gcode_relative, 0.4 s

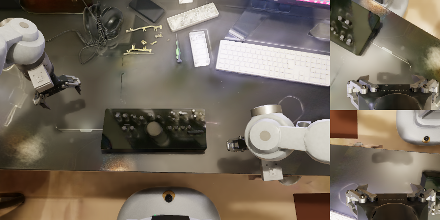R 283 -241 159, 11 -15 -98, -7 98 -16, 102. L 427 342 132, -15 -2 -99, -50 87 6, 102. Camera 144 4 962, 29 1 -96, 1 -100 -1

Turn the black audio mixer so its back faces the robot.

T2 G91 G1 X-0.5 Y9.2 Z1.5 A0.1 B0.0 C0.1 S101.8
